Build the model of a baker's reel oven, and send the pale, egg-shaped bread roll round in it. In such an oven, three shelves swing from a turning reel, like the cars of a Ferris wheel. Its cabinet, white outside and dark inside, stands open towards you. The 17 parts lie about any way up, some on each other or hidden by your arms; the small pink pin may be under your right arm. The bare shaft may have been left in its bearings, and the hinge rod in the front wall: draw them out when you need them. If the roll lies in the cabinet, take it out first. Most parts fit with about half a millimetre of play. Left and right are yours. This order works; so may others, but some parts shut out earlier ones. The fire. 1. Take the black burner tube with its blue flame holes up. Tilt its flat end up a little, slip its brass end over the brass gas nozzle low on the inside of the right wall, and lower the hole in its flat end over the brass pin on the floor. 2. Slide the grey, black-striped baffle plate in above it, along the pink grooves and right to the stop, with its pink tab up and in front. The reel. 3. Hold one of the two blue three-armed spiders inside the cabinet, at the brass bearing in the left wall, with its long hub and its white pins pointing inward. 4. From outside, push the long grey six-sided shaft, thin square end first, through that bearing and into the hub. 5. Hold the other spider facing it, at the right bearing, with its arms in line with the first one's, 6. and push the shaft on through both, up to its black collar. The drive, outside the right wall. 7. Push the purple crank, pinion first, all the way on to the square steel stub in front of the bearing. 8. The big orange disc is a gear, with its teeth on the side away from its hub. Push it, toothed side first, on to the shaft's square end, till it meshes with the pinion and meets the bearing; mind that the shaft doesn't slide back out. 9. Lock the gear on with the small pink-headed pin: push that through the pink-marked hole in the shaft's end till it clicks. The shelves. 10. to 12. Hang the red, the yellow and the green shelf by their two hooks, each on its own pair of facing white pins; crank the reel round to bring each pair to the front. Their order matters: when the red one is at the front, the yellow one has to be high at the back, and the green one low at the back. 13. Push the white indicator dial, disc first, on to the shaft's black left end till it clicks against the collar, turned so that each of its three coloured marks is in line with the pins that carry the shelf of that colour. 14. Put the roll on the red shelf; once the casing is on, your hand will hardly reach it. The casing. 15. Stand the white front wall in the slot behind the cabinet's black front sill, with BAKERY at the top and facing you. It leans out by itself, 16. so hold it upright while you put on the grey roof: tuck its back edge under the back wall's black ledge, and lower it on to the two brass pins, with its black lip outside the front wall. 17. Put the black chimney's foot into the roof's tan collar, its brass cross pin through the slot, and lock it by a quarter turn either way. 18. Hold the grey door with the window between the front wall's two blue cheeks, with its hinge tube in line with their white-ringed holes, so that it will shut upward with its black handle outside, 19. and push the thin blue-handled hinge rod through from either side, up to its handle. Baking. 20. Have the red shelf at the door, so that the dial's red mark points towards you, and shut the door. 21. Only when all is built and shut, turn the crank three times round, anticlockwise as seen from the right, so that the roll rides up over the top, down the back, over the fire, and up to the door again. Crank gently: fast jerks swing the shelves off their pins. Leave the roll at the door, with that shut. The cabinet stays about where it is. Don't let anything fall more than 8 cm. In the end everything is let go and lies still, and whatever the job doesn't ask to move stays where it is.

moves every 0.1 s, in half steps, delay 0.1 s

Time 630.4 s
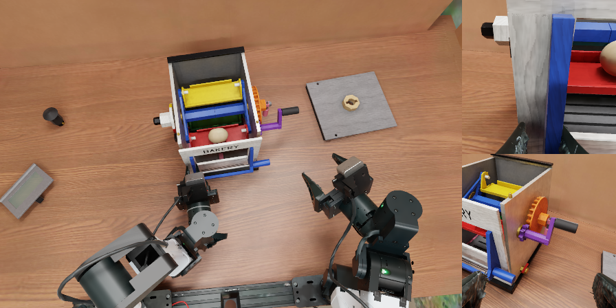C570 R543672303450529582584494554069 L473706312481512598598497519022

L509496517
L509496513
L509496509
L512496507
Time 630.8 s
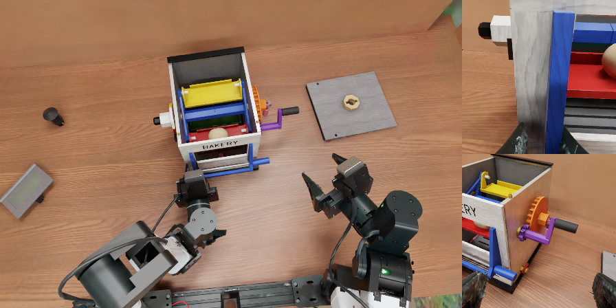C570 R543672303450529582584494554069 L473707314482512598598496519022

L510496507
L510496507
L512496507
L512496507
L510496507
L510496507
L510496507
L510496507
L510496507
L510496507
R504506506498504502506 L510496507
R509510513496508502506 L510496507
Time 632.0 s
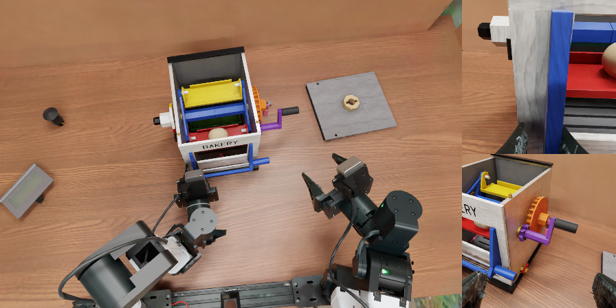C570 R543672303450529582584494553071 L473707314482512598598497519022

R522526530492518501500 L510496507
R531542544486526503500 L510496507
R538560555482534505500 L510496507
R544568561477540506500 L510496507
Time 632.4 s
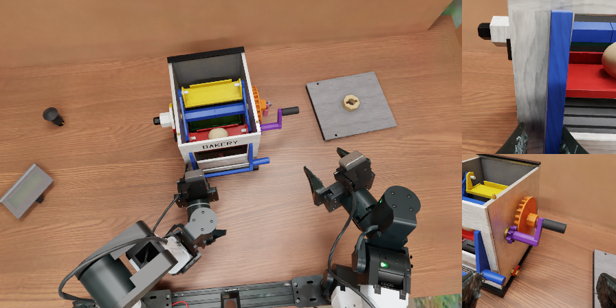C570 R545674308456529585588494547075 L473707314482512598598497519022

R539560549479536507500 L510496507
R543560549479540507500 L510496507
R546558552484542505500 L510496507
R541556545484536505500 L510496507
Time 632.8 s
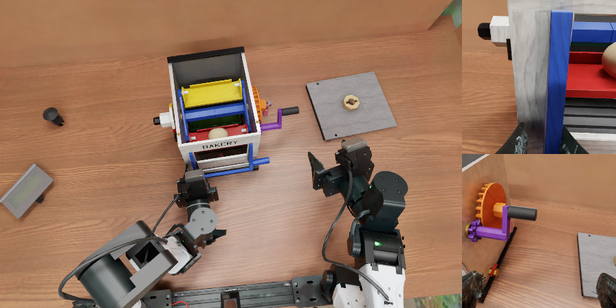C570 R551681317470535589595500532075 L473707314482512598598497519022

R545562543482538505500 L510496507
R545562549482540505500 L510496507
R539550543486536503500 L510496507
R541552543484538503500 L510496507
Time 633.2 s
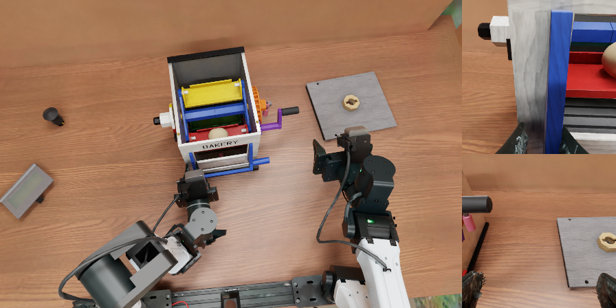C570 R557691325485544589599504515075 L473707314482512598598497519022

R544544551488540503500 L510496507
R539534547490534503500 L510496507
R542522553492536503500 L510496507
R542518561494538504500 L510496507
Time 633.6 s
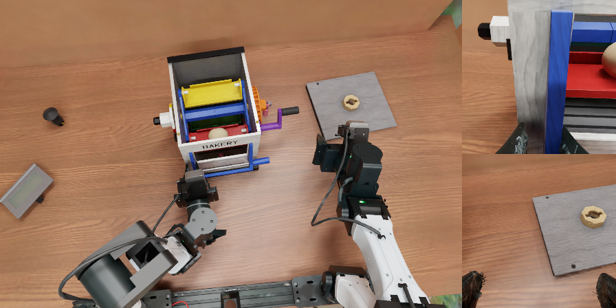C570 R563702332499553585600506498075 L473707314482512598598497519022

R536516555496534502500 L510496507
R538522555494536502500 L510496507
R542524559494540502500 L510496507
R538518557496536502500 L510496507
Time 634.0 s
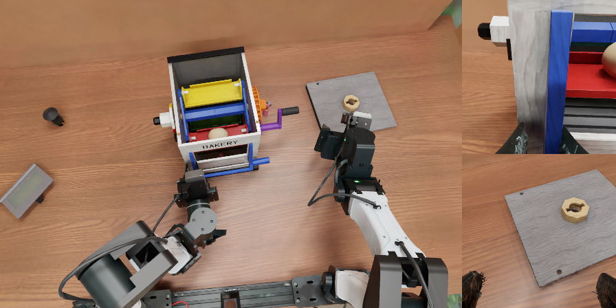C570 R568708340512559580598506481075 L473707314482512598598497519022

R538522555496536502500 L510496507
R540524559494538502500 L510496507
R534522553494534502500 L510496507
R535526549494532500500 L510496507
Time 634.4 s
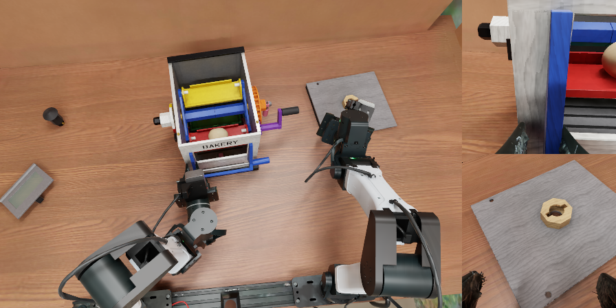C570 R574714348524564573593505464075 L473707314482512598598497519022

R531524546496528500500 L510496507
R529524544498526500500 L510496507
R522518532498520500500 L510496507
R520514526500516498500 L510496507
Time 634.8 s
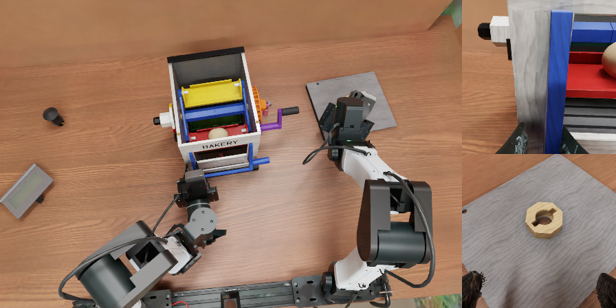C570 R578720355532567567588504453075 L473707314482512598598497519022

R520510526500512498500 L510496507
R520512526500510498500 L510496507
R516508523500510498500 L510496507
R517508519500508498500 L510496507
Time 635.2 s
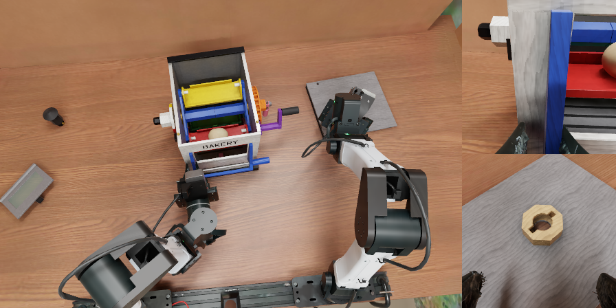C570 R579723358534568565587504450075 L473707314482512598598497519022

R517504515500508498500 L510496507
R517506515500508498500 L510496507
R517508517502506498500 L510496507
R517510515500506498500 L510496507
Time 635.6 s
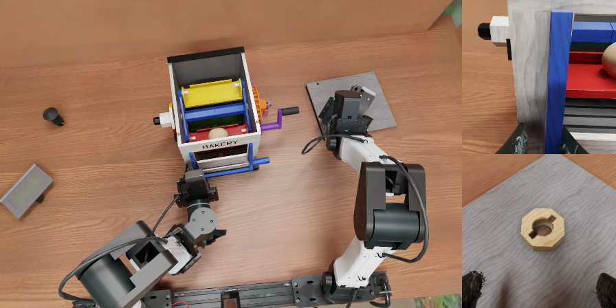C570 R580724360535568564586504449075 L473707314482512598598497519022

R515506511502506498500 L510496507
R513498513502504498500 L510496507
R511494511502504498500 L510496507
R509494511 L510496507
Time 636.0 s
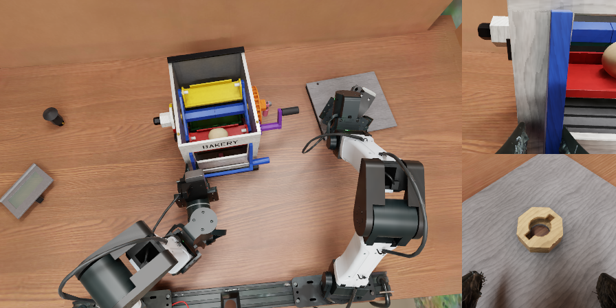C570 R581725361536568564585504448075 L473707314482512598598497519022

R507498509 L510496507
R507498509 L510496507
R508498507 L510496507
R507498509 L510496507
R507498509 L510496507
R508498507 L510496507
R508498507 L510496507
R508500507 L510496507
R508500507 L510496507
R508500507 L510496507
R508500507 L510496507
R508500507 L510496507
R508500505 L510496507
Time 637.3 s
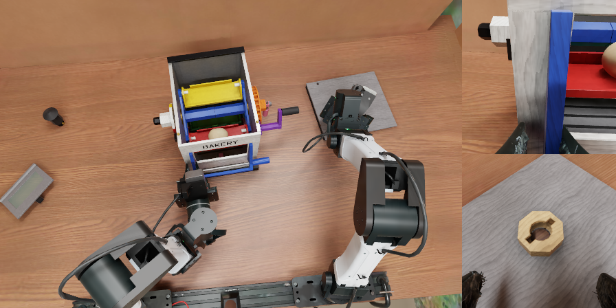C570 R581725361536568564585504448075 L473707314482512598598497519022

R508498503 L510496507
R506498500 L510496507
L510496507
L510496507
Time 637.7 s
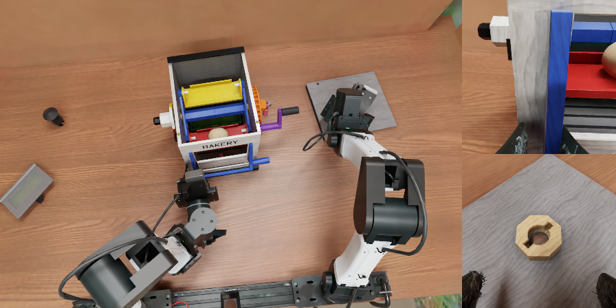C570 R582725362537568564585503447075 L473707314482512598598497519022

L510496507
R502504504 L510496507
R503506510502500498500 L510496507
R509514517 L510496507
R512520523 L510496507
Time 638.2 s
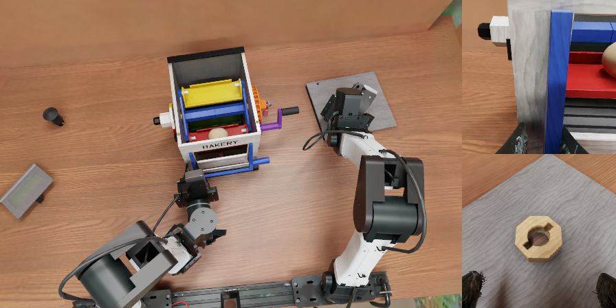C570 R583726363537568564585503447075 L473707314482512598598497519022

R518524531 L510496507
R518524533 L510496507
R510516525 L510496507
R506514523 L510496507
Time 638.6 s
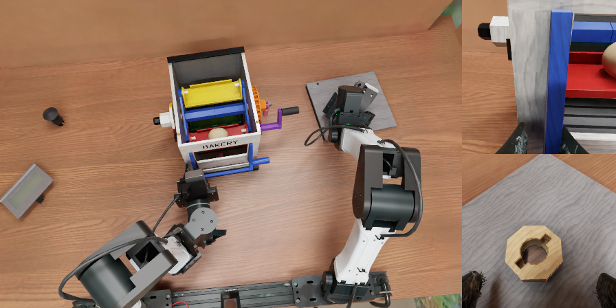C570 R586730367539567563583503445075 L473707314482512598598497519022

R502512524 L510496507
R502510522 L510496507
R501512518 L510496507
R501510518 L510496507
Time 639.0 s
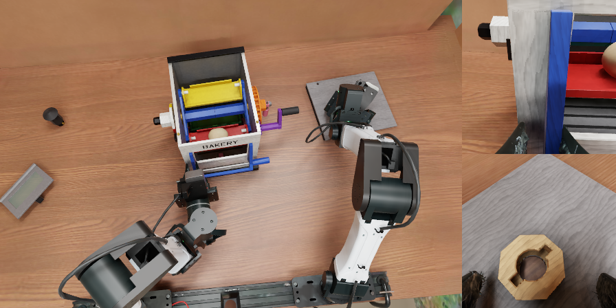C570 R588733369539567563583503445075 L473707314482512598598497519022

R499508518 L510496507
R499510516 L510496507
R499510516 L510496507
R499508516 L510496507
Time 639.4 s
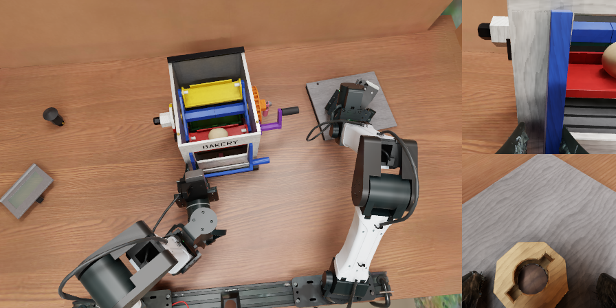C570 R589735371539567563583503445075 L473707314482512598598497519022

R497506514 L510496507
R495502510 L510496507
R493500508 L510496507
R494500506 L510496507
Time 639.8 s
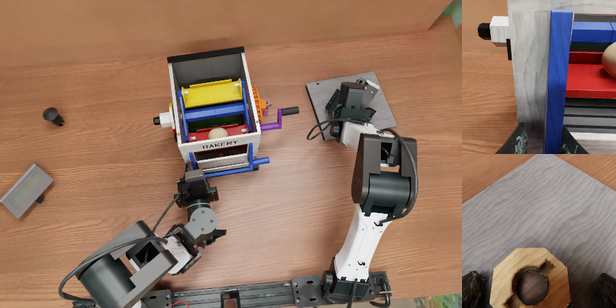C570 R589735372539567563583503445075 L473707314482512598598497519022

R494500506 L510496507
R494500506 L510496507
R494500506 L510496507
R494500506 L510496507
R494502504 L510496507
R496502502 L510496507
L510496507
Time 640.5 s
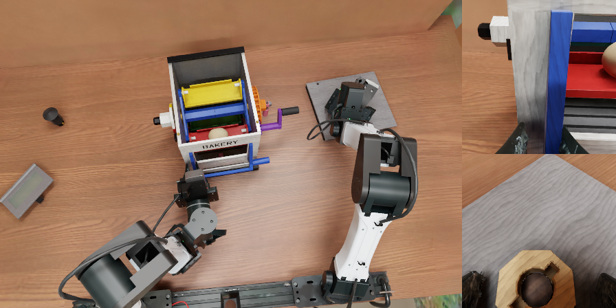C570 R589735373538567564584503446075 L473707314482512598598497519022

L510496507
L510496507
L510496507
R500502500500502500460 L510496507
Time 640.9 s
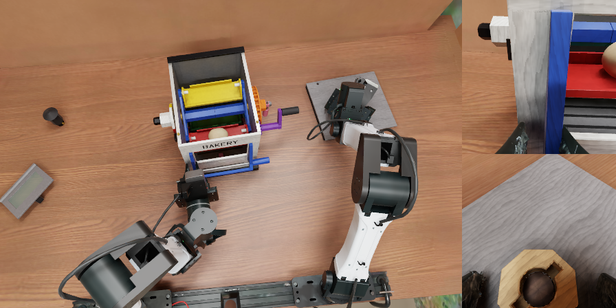C570 R589735373537567564585503447075 L473707314482512598598497519022

R500502500500502500460 L510496507
R500500500500502500460 L510496507
R502500500500502500460 L510496507
R500500500500502500460 L510496507
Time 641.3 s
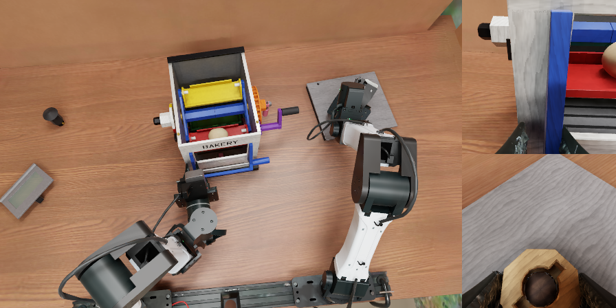C570 R589735373537567564585503447046 L473707314482512598598497519022

R500500500500502500460 L510496507
L510496507
L510496507
L510496507
L510496507
L510496507
L510496507
L510496507
L510496507
L510496507
L510496507
L510496507
L510496507
R502494498 L510496507
R502488498 L510496507
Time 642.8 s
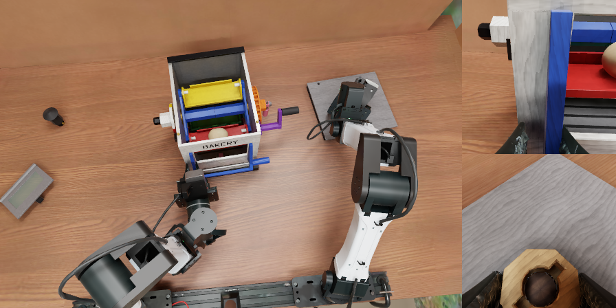C570 R589735373538567564584503447046 L473707314482512598598497519022

R498468502498498500490 L510496507
R494450506 L510496507
R481420517500488500490 L510496507
R470394528502482500490 L510496507
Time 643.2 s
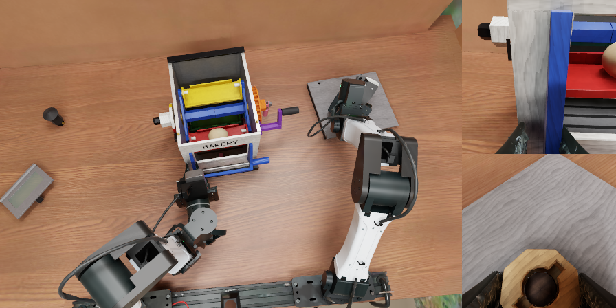C570 R589734373538569561584501446046 L473707314482512598598497519022

R453362545506472500490 L510496507
R454372547512474501490 L510496507
R442346556518468499490 L510496507
R432334547514464499490 L510496507
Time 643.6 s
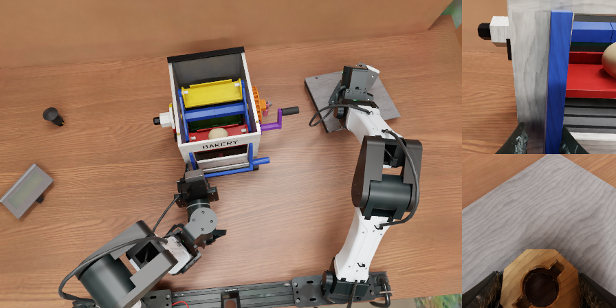C570 R586726376533574558588499452046 L473707314482512598598497519022

R443358538514468499490 L510496507
R437340540518466499490 L510496507
R432332525514462499490 L510496507
R442356520514468499490 L510496507
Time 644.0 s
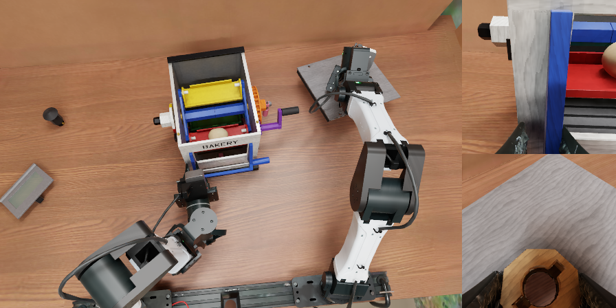C570 R579713380526576560593498463046 L473707314482512598598497519022

R434336519518464499490 L510496507
R430328503516462501490 L510496507
R440352502516468501490 L510496507
R434338497520464501490 L510496507
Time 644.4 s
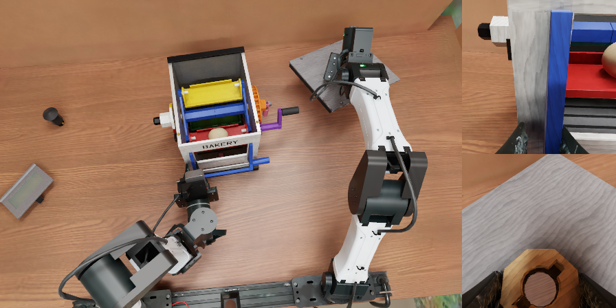C570 R572699382517578561597498475046 L473707314482512598598497519022

R427330481518462501490 L510496507
R439356482518468501490 L510496507
R433340477520466501490 L510496507
R431334459518462501490 L510496507
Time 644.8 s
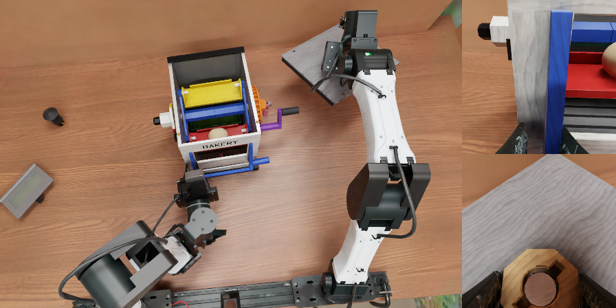C570 R565685380510578562599498486046 L473707314482512598598497519022

R442362466518468501490 L510496507
R437352457520464501490 L510496507
R424358442516460503490 L510496507
R435380455518466503490 L510496507
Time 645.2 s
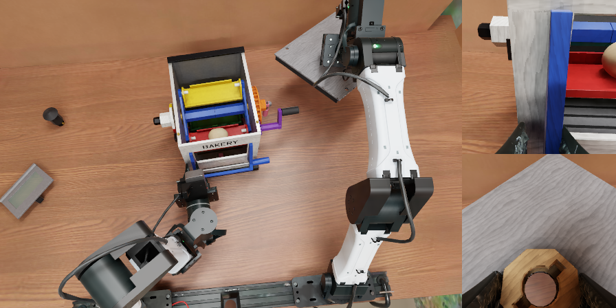C570 R559672375502579562600498498046 L473707314482512598598497519022

R423378452522462504490 L510496507
R416400448518462505490 L510496507
R402412445516458505490 L510496507
R400418447518458507490 L510496507
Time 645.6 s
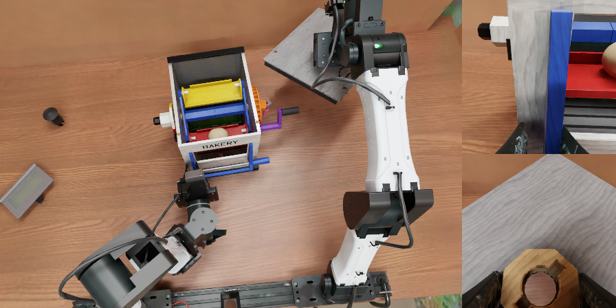C570 R549663370493578562599499512046 L473707314482512598598497519022

R400430447518458507490 L510496507
R402442447516460507490 L510496507
R398458446514458507490 L510496507
R421466456510466507490 L510496507
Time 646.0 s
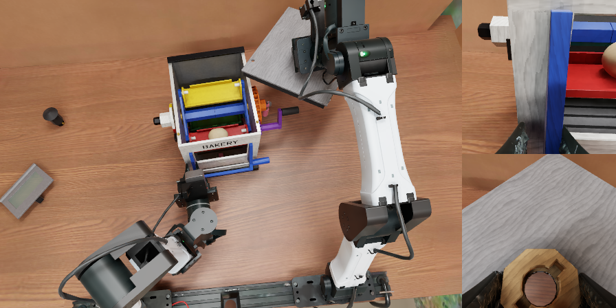C570 R535659365482576563596500528046 L473707314482512598598497519022

R423472452508466507490 L510496507
R422472446509466509490 L510496507
R406472439509460509490 L510496507
R424466444511466509490 L510496507
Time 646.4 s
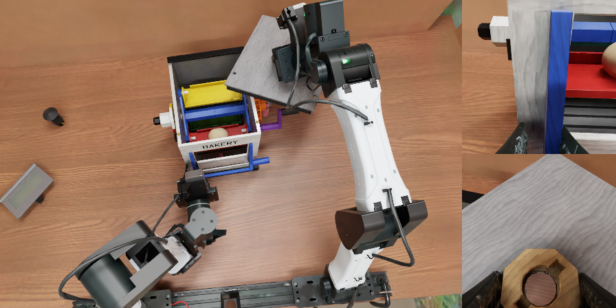C570 R524661361473576559592502540046 L473707314482512598598497519022

R428464443511466509490 L510496507
R426466436511464509490 L510496507
R413468427511460511490 L510496507
R428466437509466511490 L510496507
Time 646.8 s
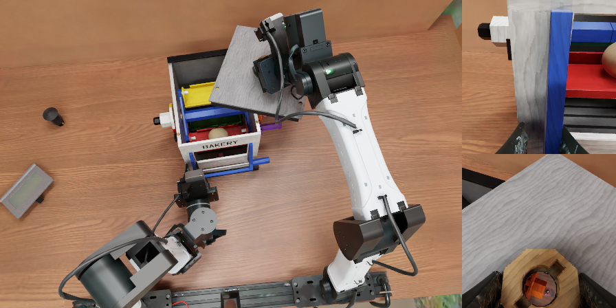C570 R513662355464575556586503552046 L473707314482512598598497519022

R433468433509466511490 L510496507
R433470429509464511490 L510496507
R424474418509460511490 L510496507
R437470431509466511490 L510496507
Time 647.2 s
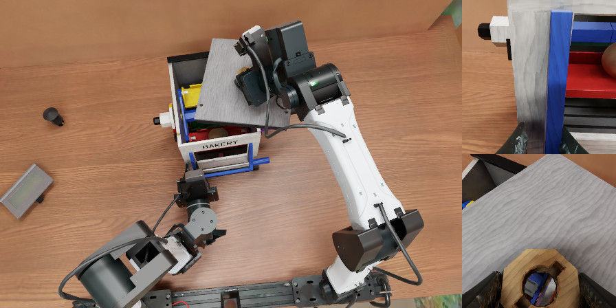C570 R503663348456574550578504562046 L473707314482512598598497519022

R439472429509466511490 L510496507
R441476430509466511490 L510496507
R443476430509466511490 L510496507
R448480440509468513490 L510496507
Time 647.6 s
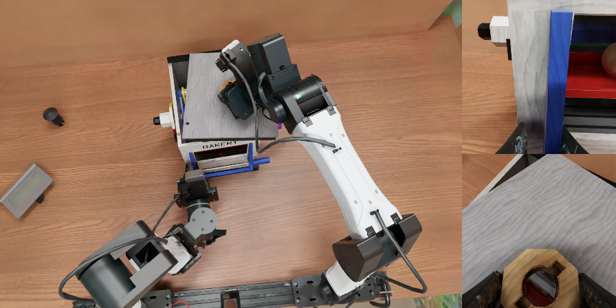C570 R494665341449573545570505572046 L473707314482512598598497519022

R457484451509472513490 L510496507
R471482458507478511490 L510496507
R478484468505480508490 L510496507
R483480479507484509490 L510496507
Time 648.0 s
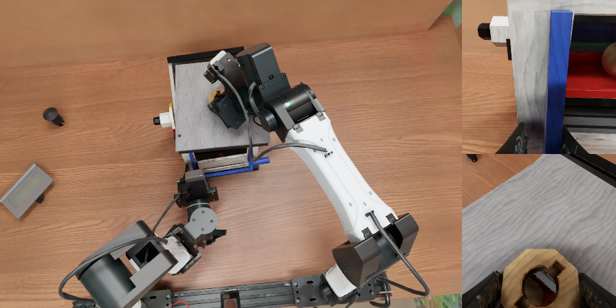C570 R489668338444572541564506577046 L473707314482512598598497519022

R485484485507486509490 L510496507
R487488483505486508490 L510496507
R487494483504486506490 L510496507
R489498487504488506490 L510496507
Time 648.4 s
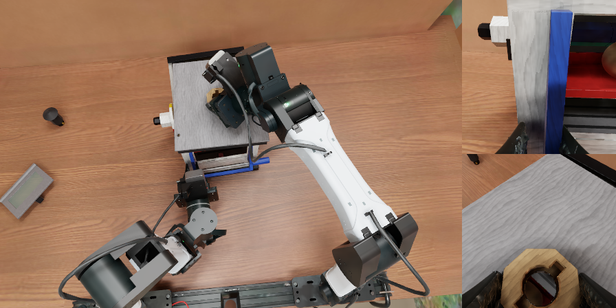C570 R488667339443571541563505578046 L473707314482512598598497519022

R489500491504488506490 L510496507
R491502489502488506490 L510496507
R491504489502488506490 L510496507
R489506489502488504490 L510496507
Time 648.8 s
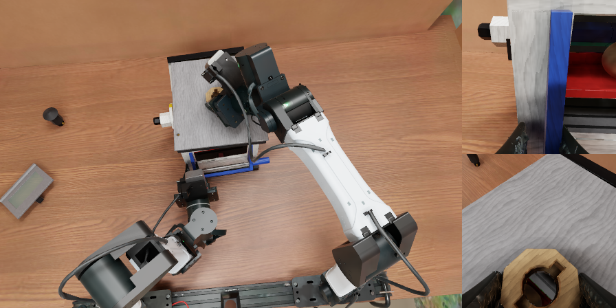C570 R488667340442570542562504578046 L473707314482512598598497519022

R489506487500488504490 L510496507
R491504487500490504490 L510496507
R491502487500490504490 L510496507
R491500485500490506490 L510496507
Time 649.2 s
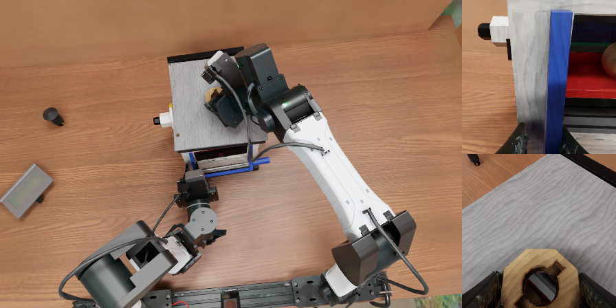C570 R487668340442570542562504578046 L473707314482512598598497519022

R491500485500490506490 L510496507
R491500485500490504490 L510496507
R491498485500490504490 L510496507
R491498485500490506490 L510496507
R491498485502490506490 L510496507
R491498485500490506490 L510496507
R491498485500490504490 L510496507
R491496483500490504490 L510496507
R491496485500490504490 L510496507
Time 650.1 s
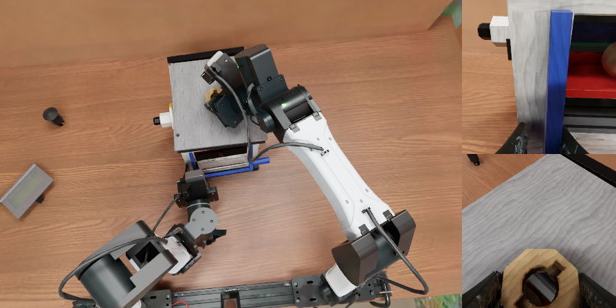C570 R487669340442570542562504578046 L473707314482512598598497519022

R493494485500490506490 L510496507
R493494485500490506490 L510496507
R491494483500490504490 L510496507
R491494483500490504490 L510496507
R491494485502490504490 L510496507
R493494485502490506490 L510496507
R493494485502490506490 L510496507
R493494485500490504490 L510496507
R491494485500490504490 L510496507
R491494485502490506490 L510496507
R491492485502490506490 L510496507
R491492485502490506490 L510496507
R491492485502490506490 L510496507
R491490479502486506490 L510496507
R488486473501484508490 L510496507
R488484471503482508490 L510496507
R488484469503480508490 L510496507
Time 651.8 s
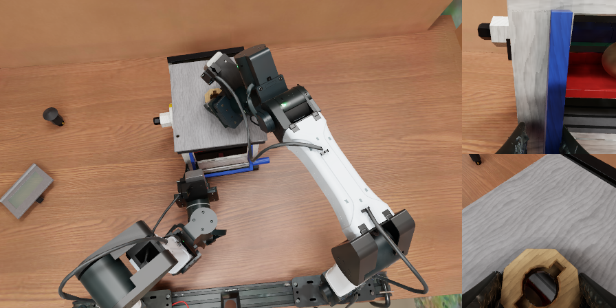C570 R487669340441570541561505579046 L473707314482512598598497519022

R490482471503482508490 L510496507
R490480473503484508490 L510496507
R492480475503488508490 L510496507
R494480477504488506490 L510496507
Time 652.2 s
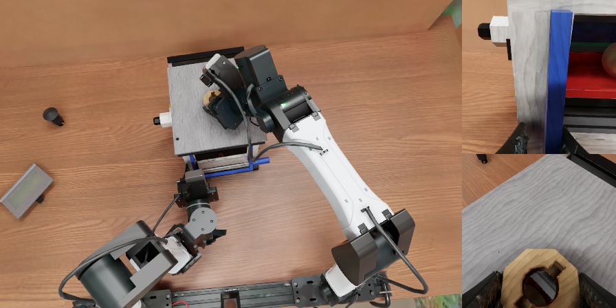C570 R486670339440570539558506581046 L473707314482512598598497519022

R497484484504492506490 L510496507
R499486488504496504490 L510496507
R499490492502498504490 L510496507
R500490494 L510496507
R498490494 L510496507
R497490492 L510496507
